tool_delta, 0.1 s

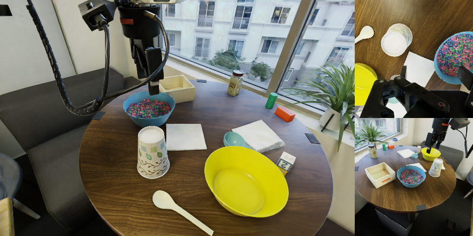R -63 199 384, 3 100 0, -43 1 90, 88. Camera 396, 2 61 80, 100 -4 0

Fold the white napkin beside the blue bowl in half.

R470489497499503499500
